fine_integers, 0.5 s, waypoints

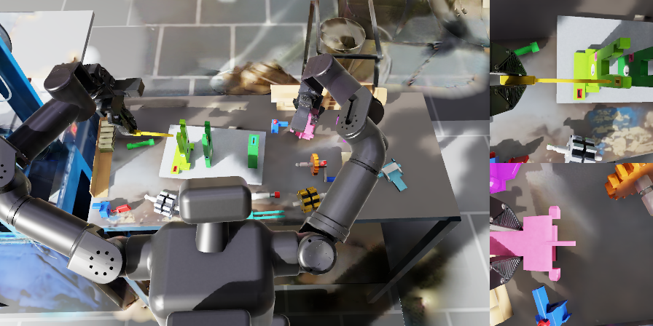R 585 -303 75, 22 -10 -97, 40 92 0, 30. L 467 274 196, -3 -25 -97, -99 12 0, 12. Camera -323 -65 1276, 52 -1 -85, -2 -100 0
58549,-30326,7512,5854,28407,-709,2988,46653,27392,19562,19487,-22076,2485,1171

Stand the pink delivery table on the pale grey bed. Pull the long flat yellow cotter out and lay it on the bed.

58621,-29410,14503,5649,28347,-684,1556,47532,31496,14139,19528,-22017,2490,0
